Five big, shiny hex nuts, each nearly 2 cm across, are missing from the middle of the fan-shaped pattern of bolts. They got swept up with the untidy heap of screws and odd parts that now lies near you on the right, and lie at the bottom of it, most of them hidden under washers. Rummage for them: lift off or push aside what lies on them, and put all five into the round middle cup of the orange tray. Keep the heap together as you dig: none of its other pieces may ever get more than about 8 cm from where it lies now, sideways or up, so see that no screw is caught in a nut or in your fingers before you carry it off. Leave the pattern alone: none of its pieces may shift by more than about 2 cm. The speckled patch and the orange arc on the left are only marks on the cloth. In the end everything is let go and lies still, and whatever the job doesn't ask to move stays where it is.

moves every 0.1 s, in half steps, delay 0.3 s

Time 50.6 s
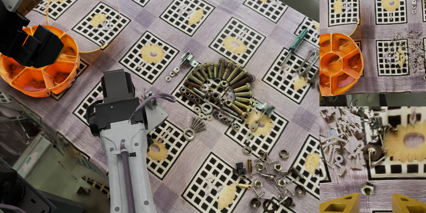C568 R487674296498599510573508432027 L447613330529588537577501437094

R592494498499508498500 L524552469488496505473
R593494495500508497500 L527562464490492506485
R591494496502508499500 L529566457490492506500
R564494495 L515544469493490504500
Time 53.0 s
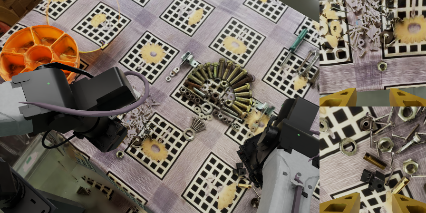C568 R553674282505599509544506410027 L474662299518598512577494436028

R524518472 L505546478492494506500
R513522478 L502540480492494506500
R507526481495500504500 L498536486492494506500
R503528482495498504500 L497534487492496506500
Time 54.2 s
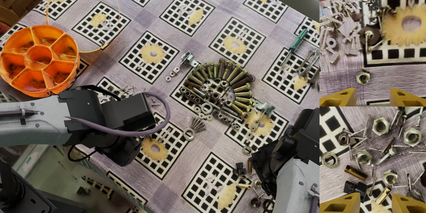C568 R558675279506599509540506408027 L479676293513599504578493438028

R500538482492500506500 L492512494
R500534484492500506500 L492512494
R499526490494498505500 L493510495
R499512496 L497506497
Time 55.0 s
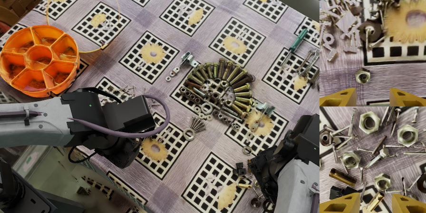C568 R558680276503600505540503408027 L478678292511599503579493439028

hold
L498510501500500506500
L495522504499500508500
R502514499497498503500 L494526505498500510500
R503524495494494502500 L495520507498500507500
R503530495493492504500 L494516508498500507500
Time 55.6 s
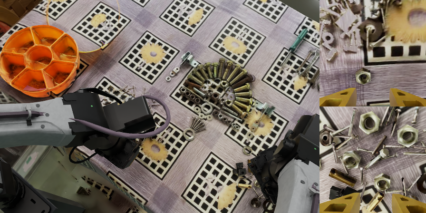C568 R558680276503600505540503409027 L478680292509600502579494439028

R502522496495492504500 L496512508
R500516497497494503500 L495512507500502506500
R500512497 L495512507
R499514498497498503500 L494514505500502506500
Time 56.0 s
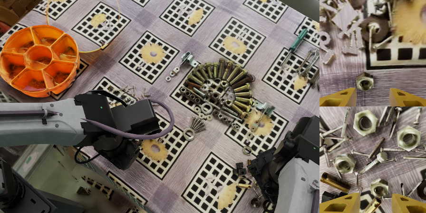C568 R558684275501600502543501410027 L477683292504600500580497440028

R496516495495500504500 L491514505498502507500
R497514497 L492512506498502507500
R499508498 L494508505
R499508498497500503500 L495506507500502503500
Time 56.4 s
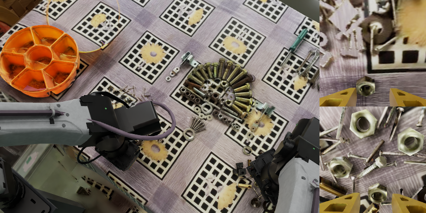C568 R558685275500600501544500410027 L476686292502600499580498440028

R499508498 L495502507
R499506498 L495502507
L498500507
L498500507
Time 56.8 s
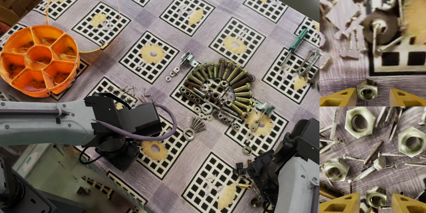C568 R558687275500600499544500410027 L476687291500600499580500440028

L498500507
L498500507
L498500507
L498500507
hold
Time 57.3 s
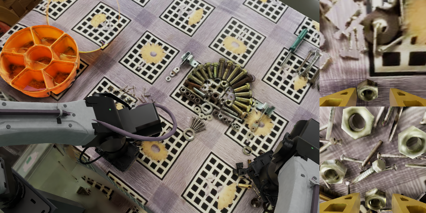C568 R558687274499600499544500410027 L476687292499600498579500439028

R500498503
R501496504
R501496504
R502496506
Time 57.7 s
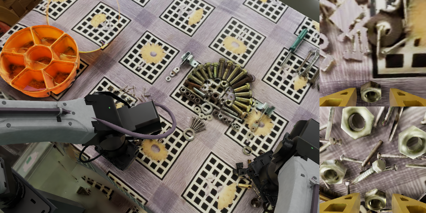C568 R558687274499600499544500410027 L475687292499600498579500439028

R503496503
R501496504
hold
hold
hold
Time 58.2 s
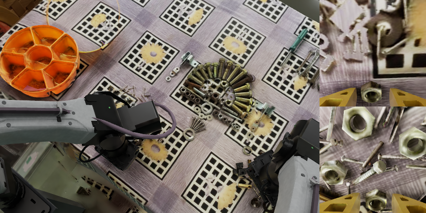C568 R558687275499600499544500410027 L475687292499600498579500439028

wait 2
R500500500500500500484 L500498500500498500483
R500500500500500500484 L500498500500498500483
R500500500500500500492 L500498500500500500492
R500500500500500500494 L500498500500500500495
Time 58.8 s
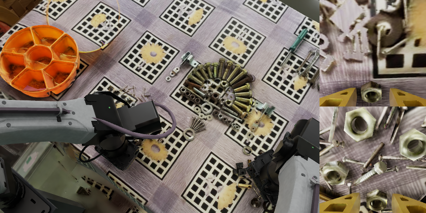C568 R558687275499600500544500410018 L475687292499600498579500439020

R503488503503500497494 L504486502502500496495
R505476506506500495495 L511474504505500490495
R506456510511500491504 L518454506507500481505
R510434515515500487500 L523434509511500473500
R505420506515500487500 L512430505509500477500
R499416498514500488500 L499436498507500484500
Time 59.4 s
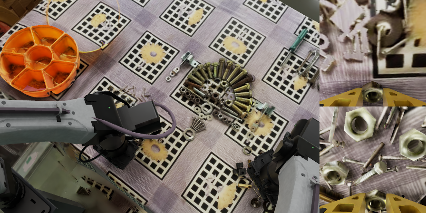C568 R558687275500600500544500410016 L476686293501600499579499439017

R499436498511500491500 L496458498505500490500
R501460502508500494500 L503472500504500492500
R501476502505500496500 L504484502503500495500
R501478502505500496500 L504486502
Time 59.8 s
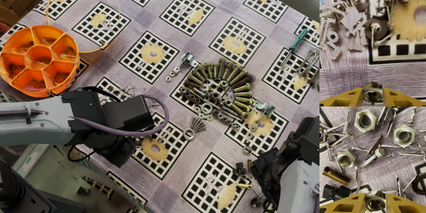C568 R558678275503600504544503410016 L476677293510599503579494439017

R503478503506500495500 L504486502
R504478505506500495500 L506486500
R501480502505500496500 L506486500
R500486500 L506488500
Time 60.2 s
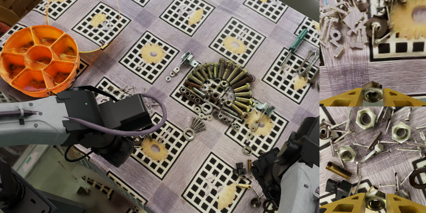C568 R558678275503600504544503410016 L476677293510599503579494439016

R500494500 L504492499
L504494499
L506496500
L506496500
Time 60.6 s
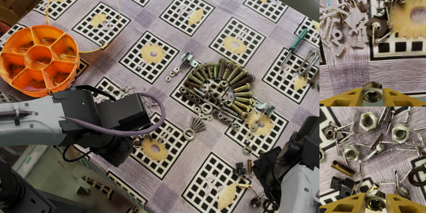C568 R558675275505600507544504410016 L476676293512599504579493439016

L503498500
hold
hold
hold
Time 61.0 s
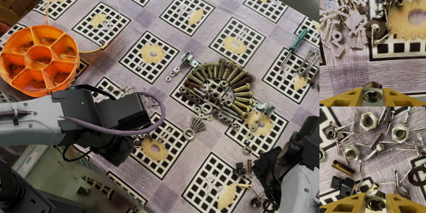C568 R558675275505600507544504410016 L477675293512599504579493439016

R479498512500494500500 L496494519500492500500
R461496528501486502500 L492486541501484502500
R440492540501482502500 L486478564501482502500
R428488548501482502500 L482476575501484502500
R430484551503486500500 L478482573503488503500
R432482552504488499500 L474486572501492504500
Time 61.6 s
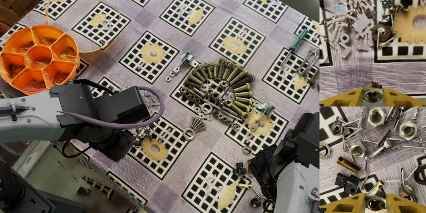C568 R554675278504600507549504413016 L476672298512599505583493444016

R429482552504490499500 L468488571500492506500
R428484548503490500500 L466490571500494506500
R424488543503490500500 L464492569500494506500
R424494540504490502500 L459494569500496506500
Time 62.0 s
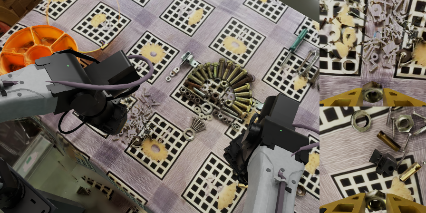C568 R541673285503600507558504418016 L472667310511599508589493454016

R423496536503490500500 L457494567500496506500
R421498533501490502500 L452496564500496506500
R418498530501492502500 L451498563498496504500
R420502529501492502500 L447500561497496505500
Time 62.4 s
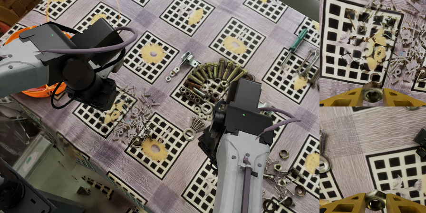C568 R528672290502600507564504424016 L465664322510599510592495462016

R416506524501492502500 L443502559497494505500
R416510521501490502500 L441504557498496504500
R415512517500490503500 L440506553498496504500
R414516513498490501500 L435508550498496504500
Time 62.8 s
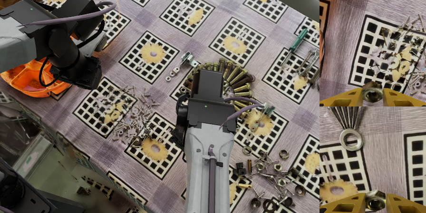C568 R515671293501600508570505429016 L456661333508599512595496469016

R412520511498490501500 L432510547497494505500
R412524511498490501500 L429512547495494504500
R414528507498492501500 L427514543495496504500
R420530505498492501500 L430514538497496503500
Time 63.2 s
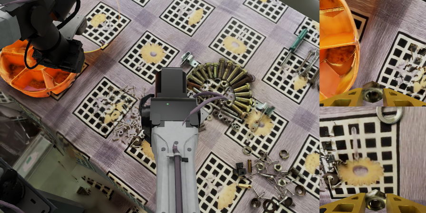C568 R500671294499600509576506435016 L445660342506599514597497477016

R429534500498494501500 L439514530497498503500
R442536499496496501500 L451512526
R463538497494500500500 L470514517496504501500
R471540493492498499500 L475514513496502501500
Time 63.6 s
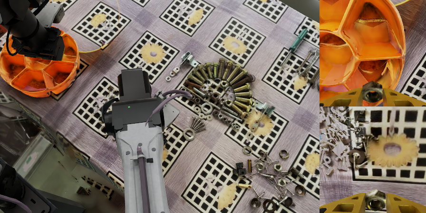C568 R487671294498599511581508441016 L433660348504599514599499484016

R471538493493496498500 L478514511496500501500
R471538493493496498500 L473514512
R474538494493496498500 L475514511497500500500
R478540492493498498500 L479514510497500500500
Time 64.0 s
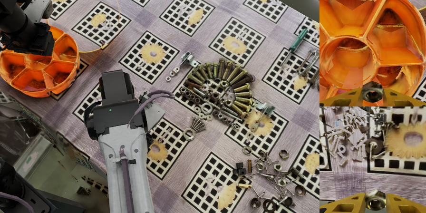C568 R482671294497599511582509443016 L429660351503599515599499486016

R481540493493498498500 L482514510
R479540491492496499500 L482514510497500500500
R480542488490496498500 L481514511
R484542490490498498500 L488514510
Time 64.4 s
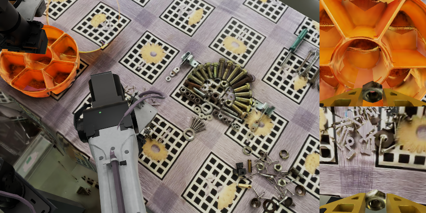C568 R478671294496599512583510446016 L425660351502599515599500488016

R489540491490498498500 L492514509
R494538492492500496500 L498514507
R495538494493500498500 L498514507
R495538494493500498500 L498514507
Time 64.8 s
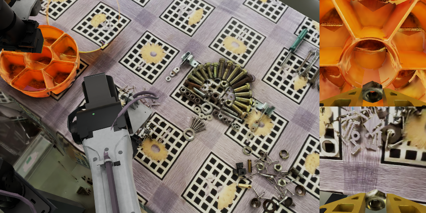C568 R476672293496599512584509447016 L423661352502599515599500490016

R496538493492500496500 L498514507
R498532491490500498500 L500510506
R499520496 L501504504
R502506499
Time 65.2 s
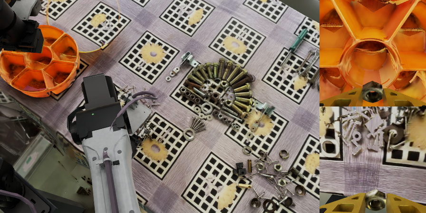C568 R475674293496599510584508447016 L423662352502599514599500489016

hold
hold
hold
L498526501493498501500
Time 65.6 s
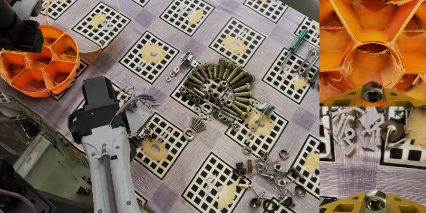C568 R475677293497600508584507447016 L422662353501599514599500488016

L497552503484498500500
R500526494493500498500 L497568503480498501500
R504552489486500496500 L500568500480498501500
R504560486483500496500 L500546497486500502500
R504552486485500494500 L500532494488500502500
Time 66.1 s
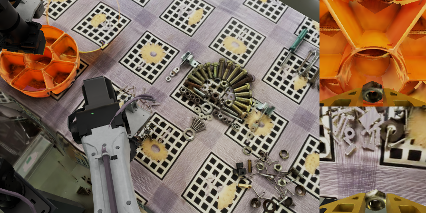C568 R475677292497600507584506447016 L422669354501600507599500489016

R502528493492500496500 L500516494493500501500
R500514497 L502508496
R500504500499500498514 L500502497498500501514
R500502500500500500509
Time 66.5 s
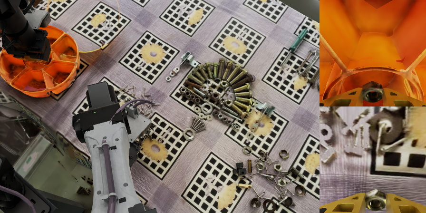C568 R476686290500600498585499447016 L422675353500600500599500489016

R500488506504500502500 L502486499504500499496
R498472510510500502500 L499474498508500501491
R496450514514500504500 L498446501518500500500
R494428518521500506500 L500420503528500500500
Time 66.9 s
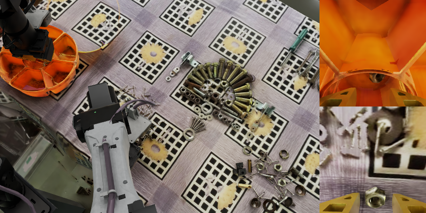C568 R476686290500600498585499447026 L422675354501600500599499489024

R518426527521506506500 L498408491527500498509
R541434530518512503500 L497414474520500499509
R567452530511514501500 L511448467507504499500
R588458533507514499500 L528474471503508500500
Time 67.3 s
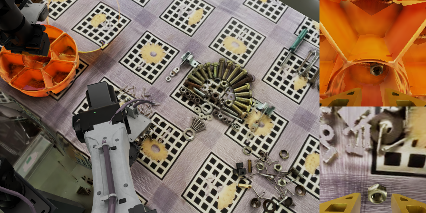C568 R476682291499600503584503447026 L423666356503599512599499488024

R592454538510512499500 L542490475500510500500
R589452537512508498500 L563494466497512500500
R588454533512506498500 L576494457497512500500
R591458528509506498500 L582492452497508500500
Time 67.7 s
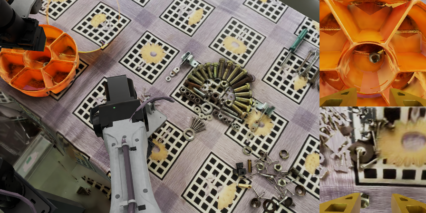C568 R487680294499600504579503438026 L425660353504599515599499485028

R594458525509506498500 L579494444497506500500
R596462524509506498500 L572498439496504498500
R595466519507504496500 L569502436496504498500
R594470512507504496500 L564508430494504500500
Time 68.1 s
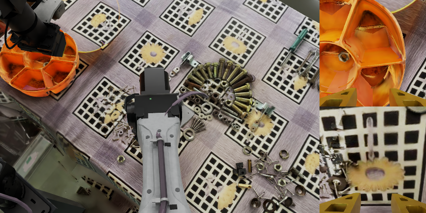C568 R501677297499600505574504433026 L439660349506599514597498475028

R596476508506504498500 L562514427494504500500
R598478504505506496500 L559516427496504501500
R569480507 L536510446
R565484503503500497500 L530512446497498500500
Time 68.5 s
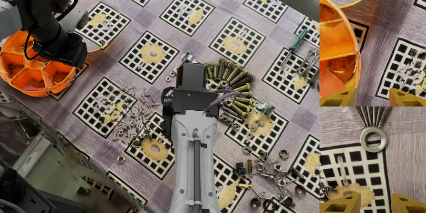C568 R516675297500600506570504428026 L451660341508599512595496468028

R573488496502502496500 L532516439497500500500
R591488494502506496500 L543520427497504500500
R573486496 L529516441
R571486495503502497500 L523516441498500501500
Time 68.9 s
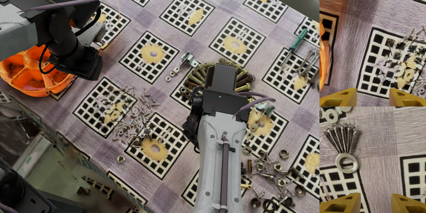C568 R526674296501600507567504426026 L459662334509599510593495465028

R575488489503502497500 L525518434498502501500
R591490484502504496500 L534522422497504500500
R571490488 L518518440
R568490487502502496500 L512520440498500501500
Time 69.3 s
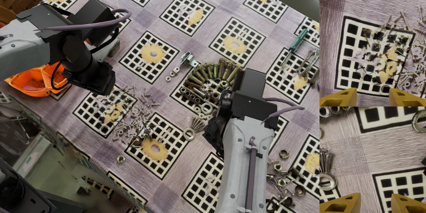C568 R537675294502600507563504422026 L467665326511599509591494460028

R574490482502502496500 L515522435498502501500
R587492473502506496500 L521528419498506501500
R571490479502504496500 L509520440
R569492476502502496500 L502522438497500503500
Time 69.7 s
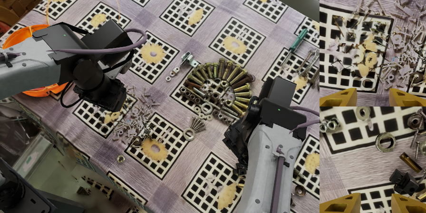C568 R548675290502600506559504419026 L473667317512599508589493455028

R572492473503502495500 L504524434498500501500
R581494468503504495500 L505530425498504501500
R570494475503504495500 L498524439
R559496479502502496500 L493520448500500503500
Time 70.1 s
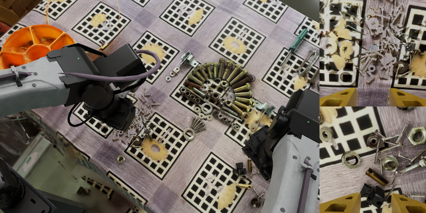C568 R558676285503600505555503416026 L477671308513599506587492451028

R551494486503502495500 L493518454498502501500
R551492486503502495500 L491518458
R549490487505502493500 L487516463500502503500
R545490491503502495500 L487514466
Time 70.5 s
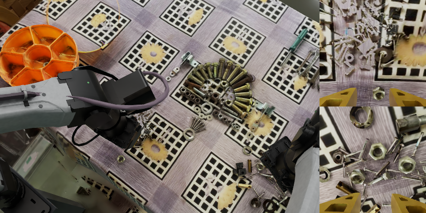C568 R566677279503600504551502414026 L480674300514599505584491447028

R536490496503500495500 L485510473
R527494501 L482514479498498504500
R521498503500498497500 L479518484498498507500
R518504503 L476524484498498510500
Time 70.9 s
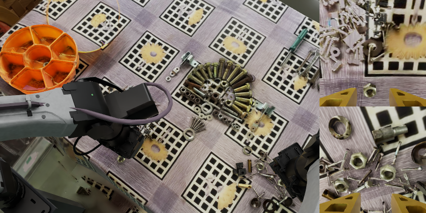C568 R570678277503600505549503413026 L481676296514599504583490445028

R517508501499498498500 L476528484496498511500
R517502501 L476530484498498513500
R518498503 L476528484496498511500
R520494502 L477522485498498510500
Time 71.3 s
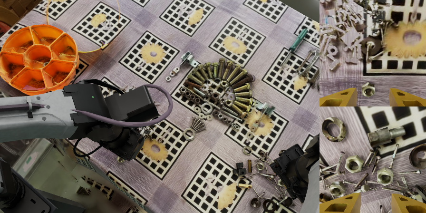C568 R570680276502600503549502413026 L481676296514599504583491445028

R518492503 L477520485498498510500
R518492503 L477520485498498510500
R518492503 L478518487499498508500
R518492503 L481514490498498507500
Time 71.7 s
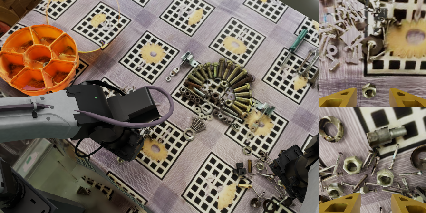C568 R570680276502600503549502413026 L481677296512599503583492445028

R515492503 L488508495
R510494502 L493502498
R504498502 L496502498
hold
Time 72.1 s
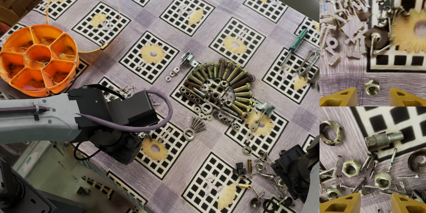C568 R572680277503600504549502413026 L478679294509600502584493446028

hold
hold
hold
L498506494500500503500
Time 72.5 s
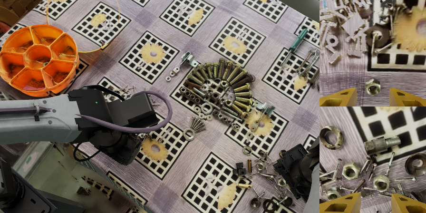C568 R572680277504600504550502413026 L478680294509600502584494446028

L497514487498498507500
R500512497497498503500 L496518483496498508500
R500522494494498505500 L497520484496498508500
R501530492494496505500 L497516487498498507500
R499522490494498505500 L498512491497498505500
R498514491 L496512495497498505500
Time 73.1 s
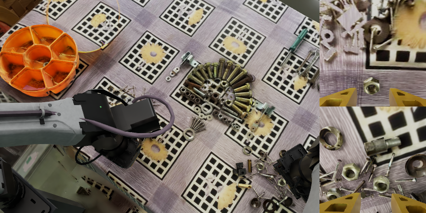C568 R573681277503600503550501413026 L478682292505600501584496446028

R496512493497498503500 L496516498497498505500
R495512494498498504500 L496518498498498507500
R495516494497498505500 L495518497496498508500
R495514494 L495514497497498505500
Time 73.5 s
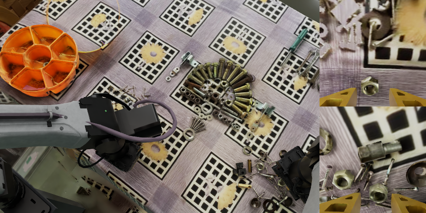C568 R573684276501600501551500414026 L477684290502600500585498447028

R495512494 L499510498498500504500
R496508495497500503500 L499508498
R495506497 L499508498
R495506497 L502504499
